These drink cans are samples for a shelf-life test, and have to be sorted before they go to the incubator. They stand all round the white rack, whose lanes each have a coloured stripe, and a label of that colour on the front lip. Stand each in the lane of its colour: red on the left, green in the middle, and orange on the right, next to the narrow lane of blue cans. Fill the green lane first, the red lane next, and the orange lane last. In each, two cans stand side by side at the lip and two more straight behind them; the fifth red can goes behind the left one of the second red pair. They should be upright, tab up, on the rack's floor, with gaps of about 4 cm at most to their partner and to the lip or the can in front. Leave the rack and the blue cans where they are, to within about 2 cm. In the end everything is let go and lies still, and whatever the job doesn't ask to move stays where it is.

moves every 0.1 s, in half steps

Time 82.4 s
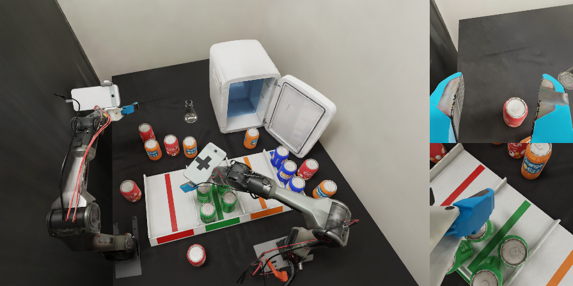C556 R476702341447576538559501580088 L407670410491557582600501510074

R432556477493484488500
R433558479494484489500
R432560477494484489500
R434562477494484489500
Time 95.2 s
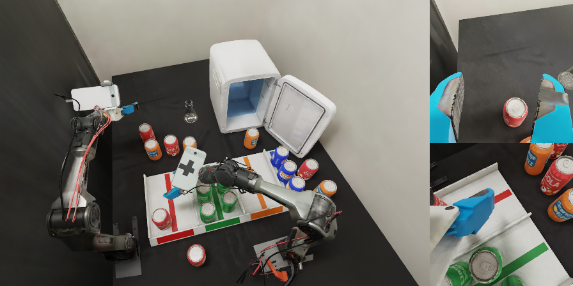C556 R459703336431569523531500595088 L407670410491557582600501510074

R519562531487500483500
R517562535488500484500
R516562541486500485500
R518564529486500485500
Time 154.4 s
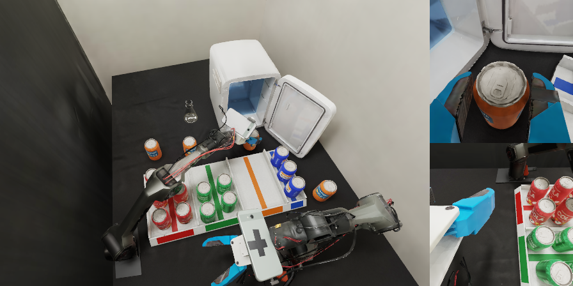C556 R498678264419557485480498598088 L553721411558560555569500427055

L515430483508502491490
L516426485508502491490
L517424487509502488490
L517424492509502488490
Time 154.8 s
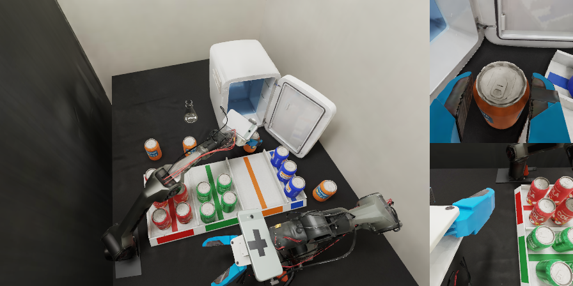C556 R498678264419557485480498598088 L554721408558562553568500426055

L514424499510500487490
L514426505510500487490
L514426505510500487490
L515426506510500487490
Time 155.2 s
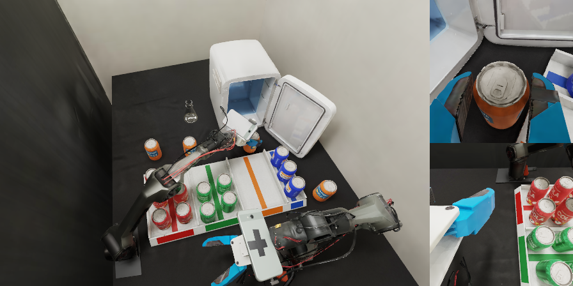C556 R498678264419557485480498598088 L554721408558562553568500426055

L515426506510500487490
L514432505510500487490
L514444505510500490490
L511464504507500492490
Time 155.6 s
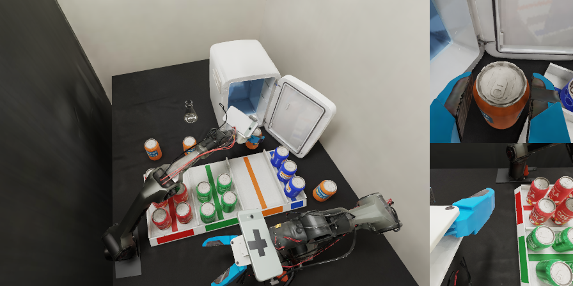C556 R498678264419557485480498598088 L555712408561557556567501426055

L506488501
L500506500
L497512500
L497510500
L497510500
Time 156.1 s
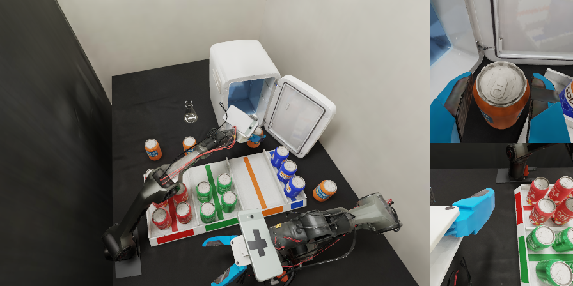C556 R498678264419557485480498598088 L556711409561555556567500426055

L498510501
L498508501
L498504501
L498504501
L500504500
L498504501
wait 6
L501496472498504501490
L503488442497508502490
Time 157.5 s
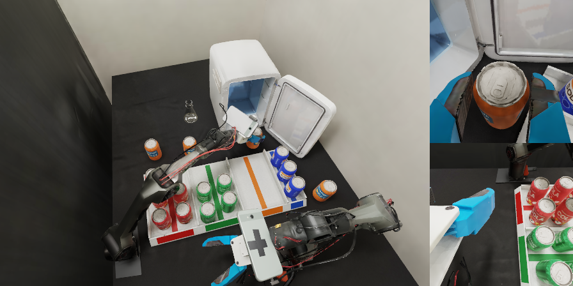C556 R498678264419557485480498598088 L555713407561557555567500426055

L510478419497512502490
L523458406500514500490
L524452433504512495490
L525456435504512495490
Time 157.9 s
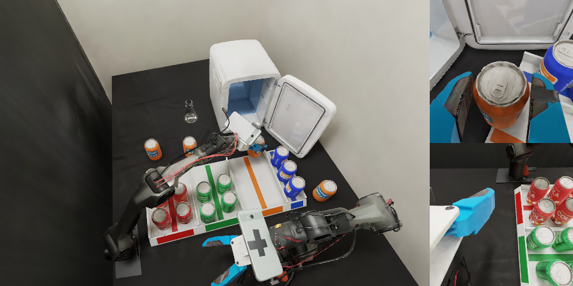C556 R498678264419557485480498598088 L557711394563560550562499422055

L522466430503512498490
L512478447502508499490
L515482438502510499490
L519482427502512499490
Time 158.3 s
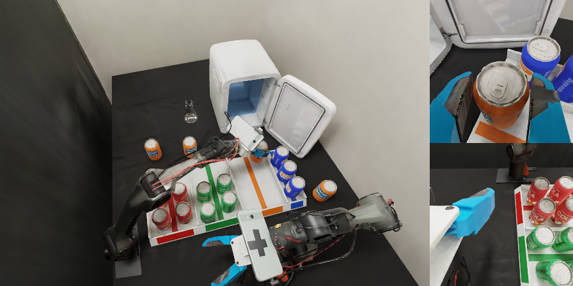C556 R498678264419557485480498598088 L559709385565560547559499419055

L516482445502510499490
L521480436502512499490
L522480427503512498490
L517482444503510498490
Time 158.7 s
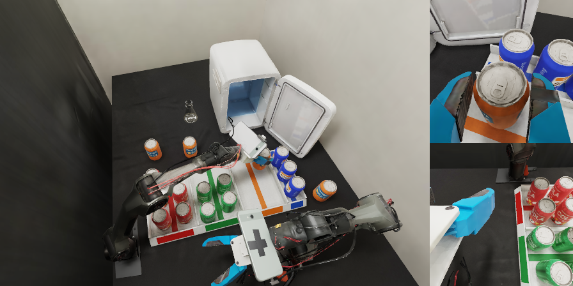C556 R498678264419557485480498598088 L561709375567561542554499416055

L521486436502512496490
L522486430502512496490
L515486448503510498490
L519488437502510499490
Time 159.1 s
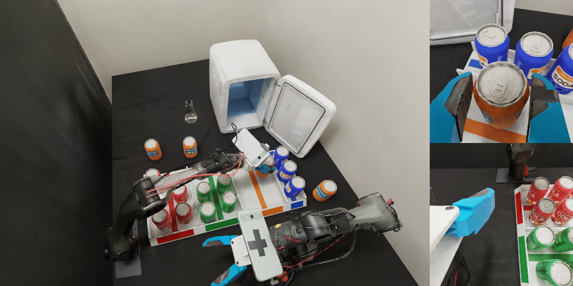C556 R498678264419557485480498598088 L564709365570561539549499413055

L522490427502512496490
L525494418502514496490
L527498411502516496490
L529506410502516496490
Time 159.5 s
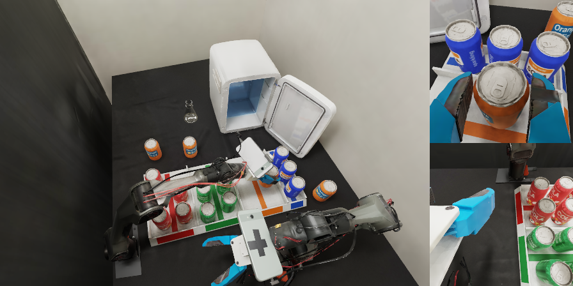C556 R498678264419557485480498598088 L567711353573560533543499410055

L527512411502516496490
L522528424502512499490
L519544437502510499490
L513530462502506499490
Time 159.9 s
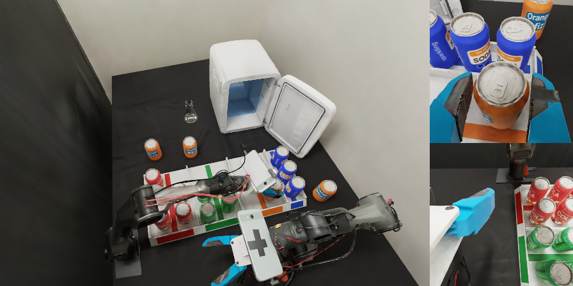C556 R498678264419557485480498598088 L571716340575560528537498407055

L508534484
L503542498
L498550497500500503490
L489562493497502510490
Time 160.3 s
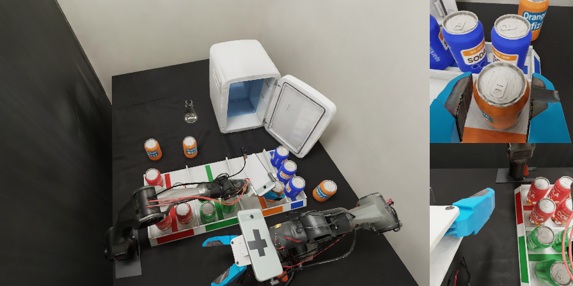C556 R498678264419557485480498598088 L572718340577557529536499407055

L478576484493502518514
L467588477490504523511
L460584475490504523508
L454580473491504525500
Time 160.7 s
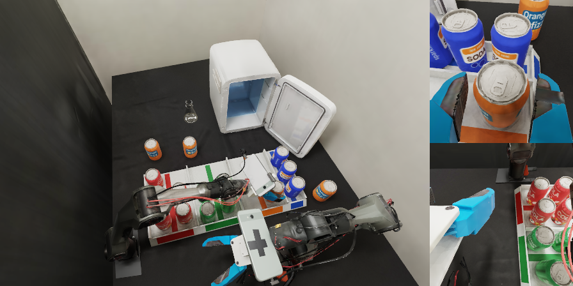C556 R498678264419557485480498598088 L571719339577558528536498407065

L451558472494504522500
L453528476496504518500
L448490479498504514500
L440466481499502511500
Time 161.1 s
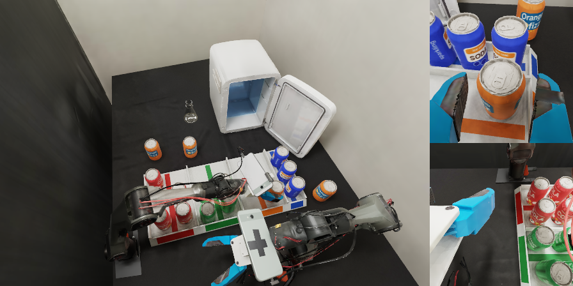C556 R498678264419557485480498598088 L568712338577557529536499407065

L435446495497498510509
L436436506499496508509
L451480508497496512505
L466522501495498514500
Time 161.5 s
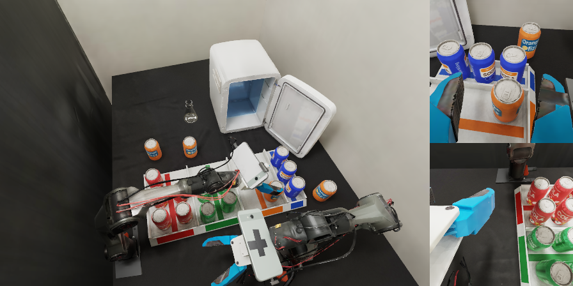C556 R498678264419557485480498598088 L562694340579552532538499407074

L476554496493500518500
L478568492493502521500
L478568492493502521500
L480566490495502519500
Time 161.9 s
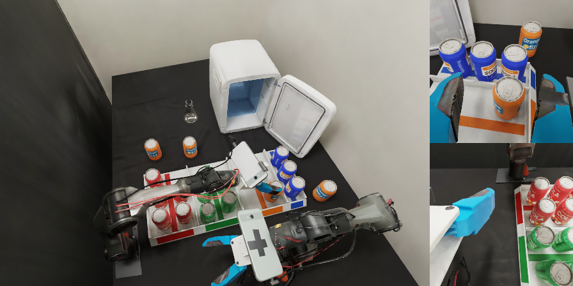C556 R498678264419557485480498598088 L561695339578554531538499408074

L484556492495502516500
L489546496497502512500
L493536498499502508500
L496522498
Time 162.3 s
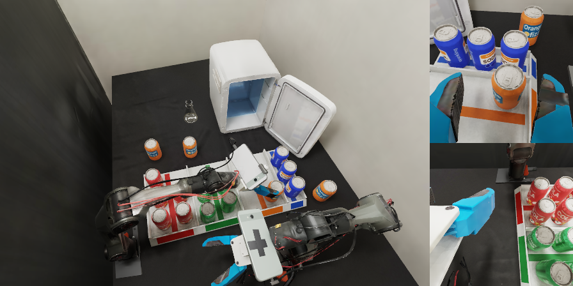C556 R498678264419557485480498598088 L559700338575559530537499407074

L499508498
hold
L501496502
L501496502
L501496502
L501496502
L501496502
L501496502
L503496500
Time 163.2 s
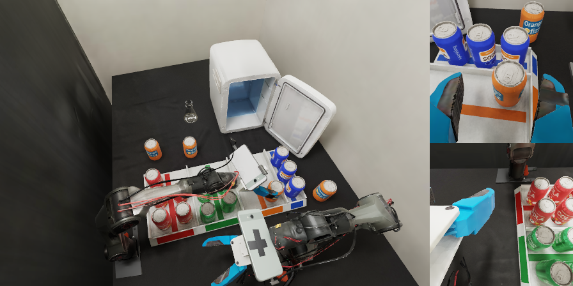C556 R498678264419557485480498598088 L559701338575559530537500407074

L501496502
hold
L495496509500496500500
L470496536498490501500
L434496574498482504500
L389494614498472507500
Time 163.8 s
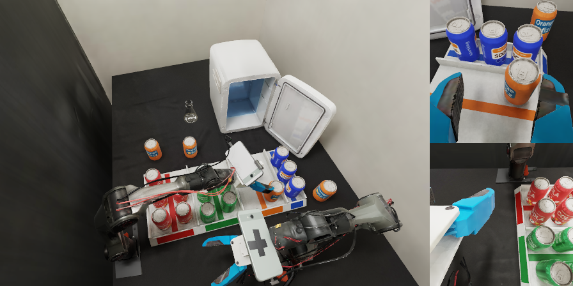C556 R498678264419557485480498598088 L553702346572560534543499410074

L347488639495462509500
L309488648493456511500
L275492644491450512500
L247498630490446513500
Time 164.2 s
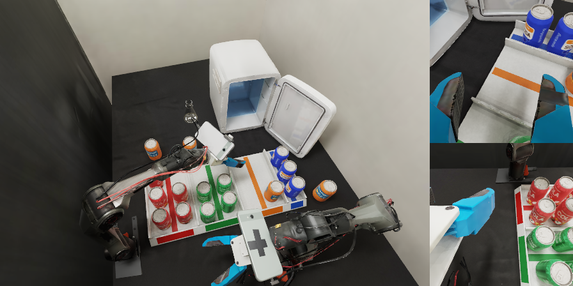C556 R498678264419557485480498598088 L521700372558565550566499425074

L230504605487442513500
L221508577485440514500
L220510547484440512500
L230514517483442511500
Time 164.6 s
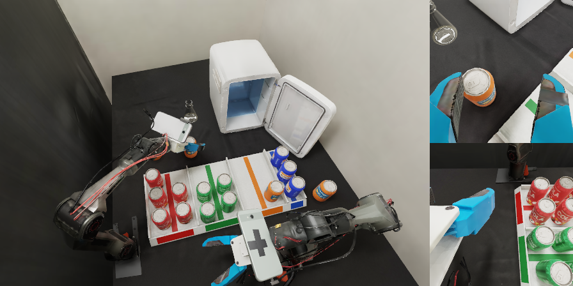C556 R498678264419557485480498598088 L475700387534571561588499453074

L249516490483444508500
L277520468485450507500
L311520452485456507500
L348518448486462505500
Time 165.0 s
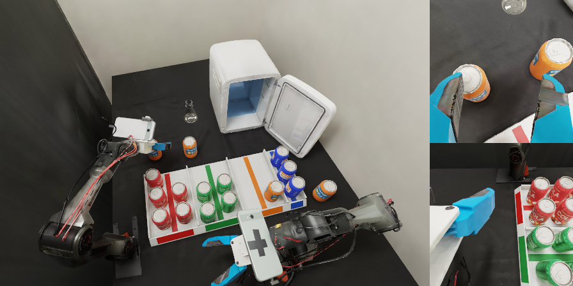C556 R498678264419557485480498598088 L438702384513576563598499481074

L386516451488472504500
L428512462491482502500
L463508475494490502500
L487506483
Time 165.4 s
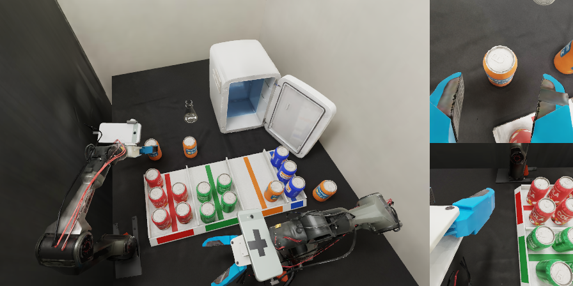C556 R498678264419557485480498598088 L427703380506578562600499491074

L497504487
L497504487
L497502487
L497502487
L497504490
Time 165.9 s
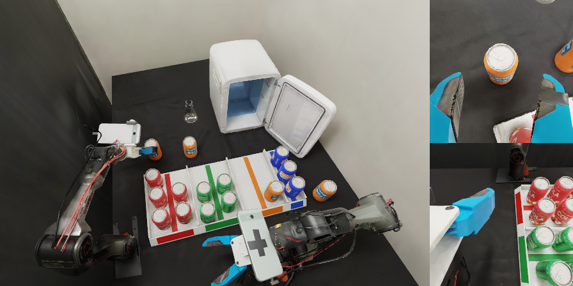C556 R498678264419557485480498598088 L426703379506579561600499492074

L499502493
hold
hold
hold
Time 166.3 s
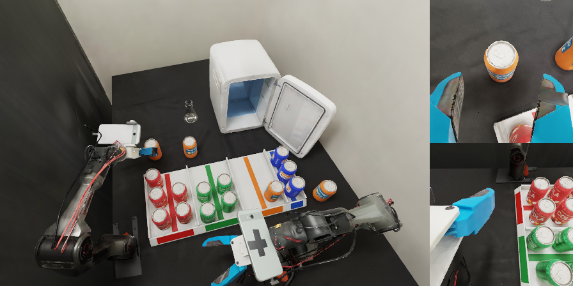C556 R498678264419557485480498598088 L426703378505579561600500492074

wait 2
L502520516
L503540530
L505552542
L504558548
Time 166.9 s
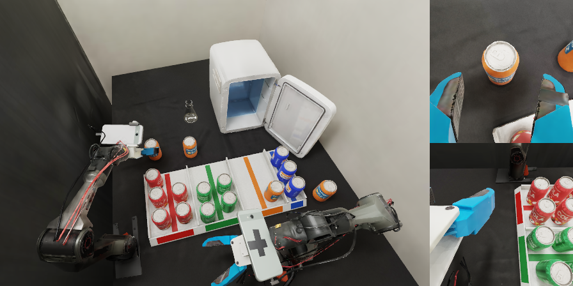C556 R498678264419557485480498598088 L427709381505579560600500491074

L505556549
L505554549
L505554549
L504556548502500499500
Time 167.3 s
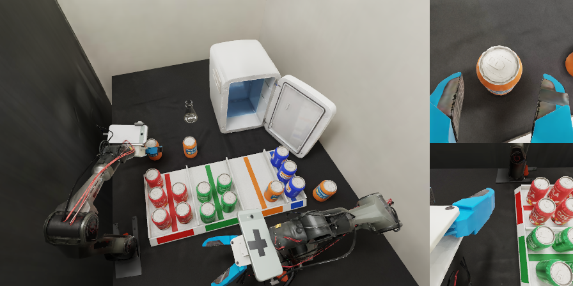C556 R498678264419557485480498598088 L428717388505580560600500492074

L503550543
L504544538
L505534532
L504526528500498497500
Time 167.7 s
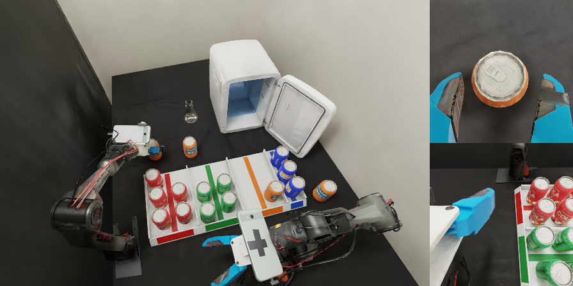C556 R498678264419557485480498598088 L428724392505580560600500492074

L504520522
L503514520
L503506520503500498460
L503500518506500498460
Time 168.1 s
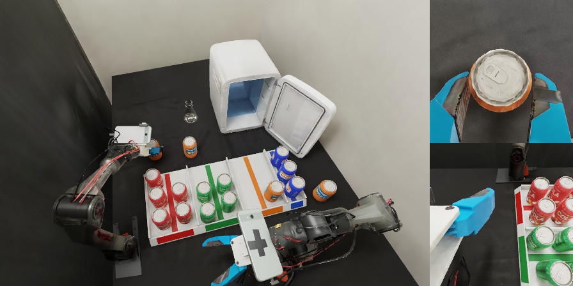C556 R498678264419557485480498598088 L428727393505580559600499492059

L502498516504500499469
L502498516504500499472
L505460526512500499472
L507422538517502499472
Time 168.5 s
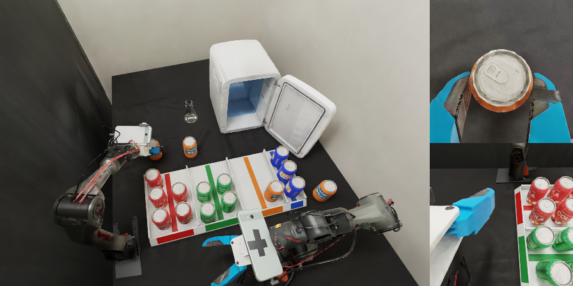C556 R498678264419557485480498598088 L428726393506581559600499492057

L524410522514506499490
L542400508513512500490
L536414507514510499490
L520434512514506499490
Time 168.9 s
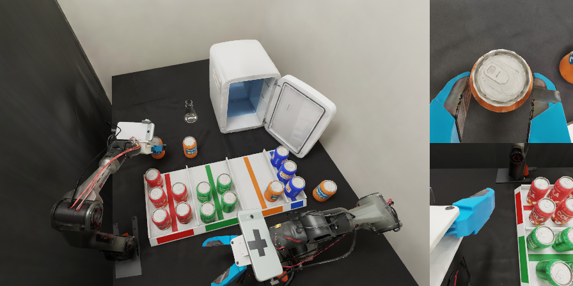C556 R498678264419557485480498598088 L433720391509581558599499487057

L504448522514502499490
L501454524514500499490
L501452524514498499490
L501452524514498499490
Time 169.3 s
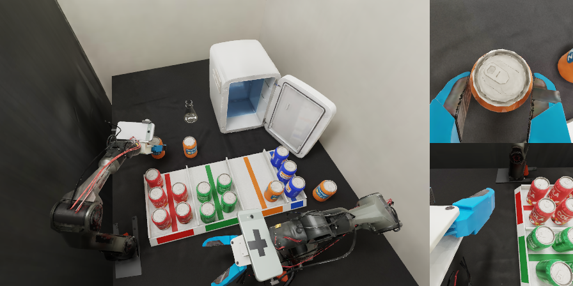C556 R498678264419557485480498598088 L433718391509580559599499486057

L501456524514498499490
L500468520512500499490
L500482513507500499490
L501492507
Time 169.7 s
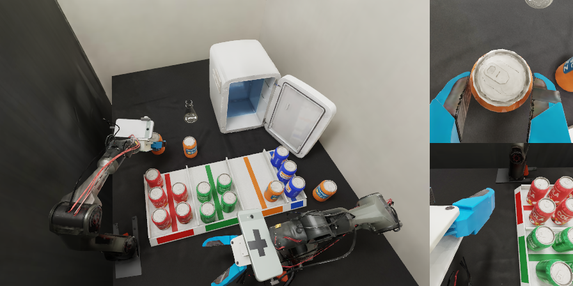C556 R498678264419557485480498598088 L434714394509577563599500486057

L500496503
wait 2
L523490484498506501490
L547484469497514502490
L566482454494518502490
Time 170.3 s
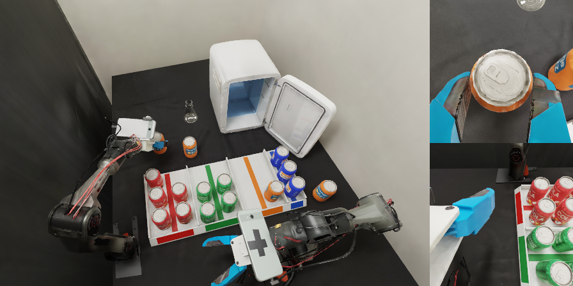C556 R498678264419557485480498598088 L438711392511577563598500482057

L572486446491520502490
L568494445490520503490
L568496445490520503490
L570496446492520503490
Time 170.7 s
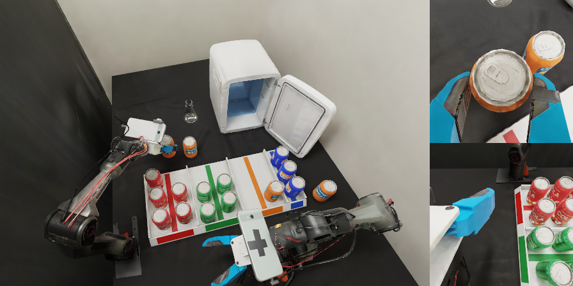C556 R498678264419557485480498598088 L451708385519578560595500470057

L569496449492520503490
L572498452492520503490
L574502455492522503490
L572504459492520503490
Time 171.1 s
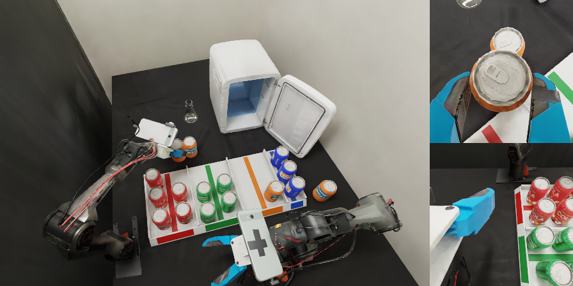C556 R498678264419557485480498598088 L464705379526579556591500458057

L574508465492520503490
L576512471492520503490
L577520476491520505490
L578524480492520506490
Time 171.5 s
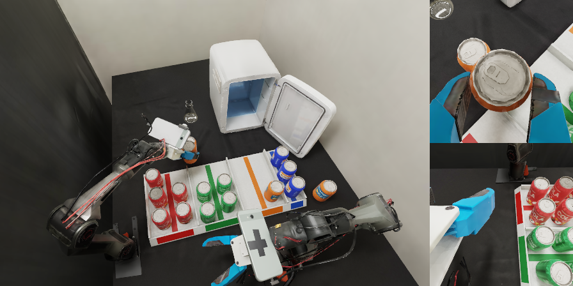C556 R498678264419557485480498598088 L478703375533579553585500448057

L579524484494520505490
L580522486495518504490
L580520489496518505490
L584518491498518504490
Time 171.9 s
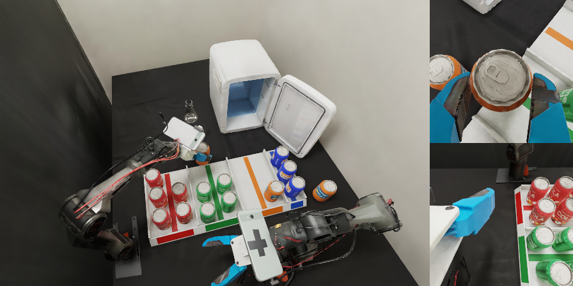C556 R498678264419557485480498598088 L492704374538579549579500439057

L582516492498518504490
L581518490497516502490
L581518490498516504490
L580520489498518504490
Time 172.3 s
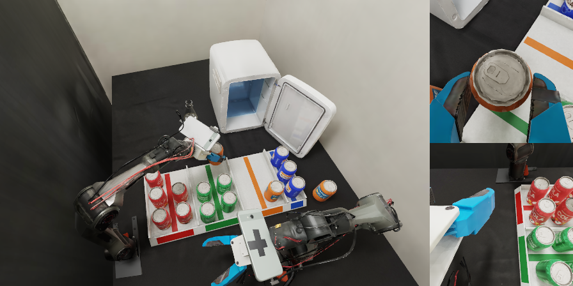C556 R498678264419557485480498598088 L507704374543578546573500431057

L581520483498518504490
L580522479498518504490
L580522473498518504490
L579522462498518504490
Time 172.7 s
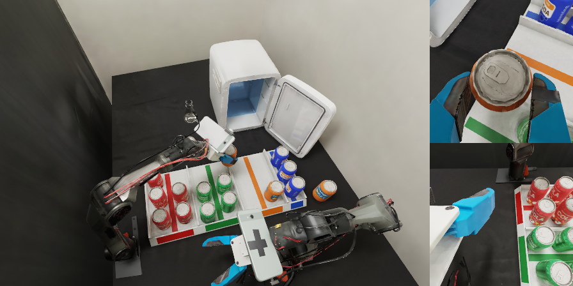C556 R498678264419557485480498598088 L521704372548577543566501424057

L574524452495518504490
L571524448495518504490
L562526439496518505490
L554526430496520505490
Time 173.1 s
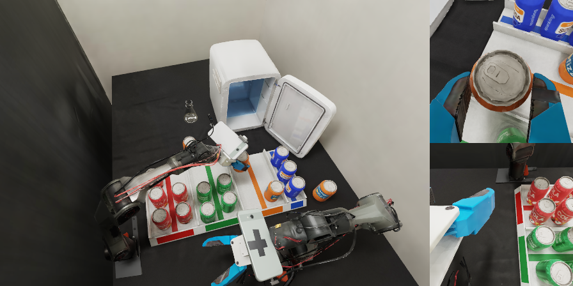C556 R498678264419557485480498598088 L534705364552576538558501418057

L550526424495520506490
L543530421495518506490
L536534416494518505490
L531536416494516505490
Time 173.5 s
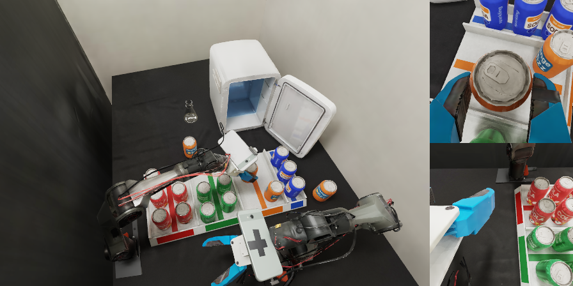C556 R498678264419557485480498598088 L542707352555577531549501413057

L527544414494516505490
L527544414496516505490
L526540419497516502490
L520550431497512502490
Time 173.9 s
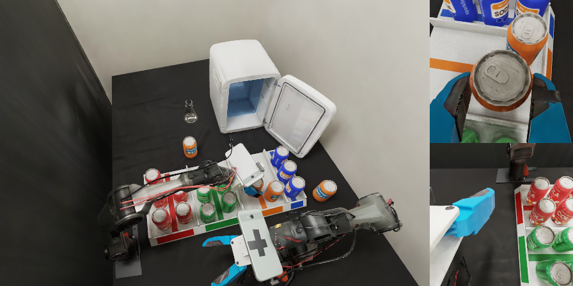C556 R498678264419557485480498598088 L547712338557578525540500408057

L514562446498510504490
L505562468495504504490
L499560483
L490560490495500506490
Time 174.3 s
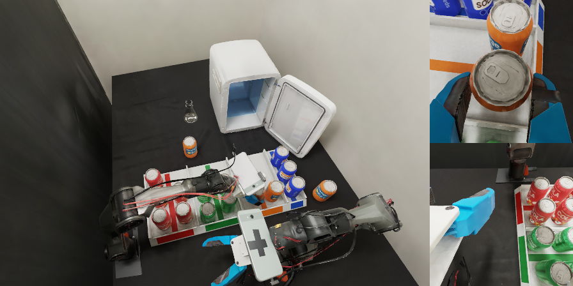C556 R498678264419557485480498598088 L548719333558578523537500407057

L483560491495500509490
L475558487494500512514
L468558485494500515509
L467544483494500515506
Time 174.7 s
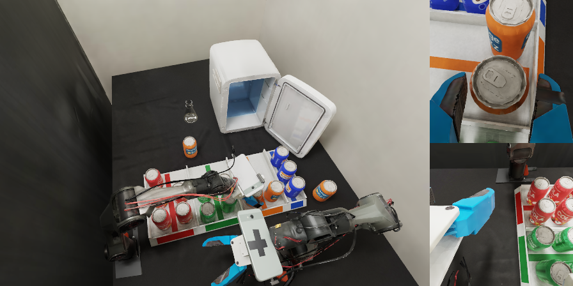C556 R498678264419557485480498598088 L548721333558578523537500407067

L454546477492500519500
L448534475492500519500
L445524474493502518500
L442496474494502515500
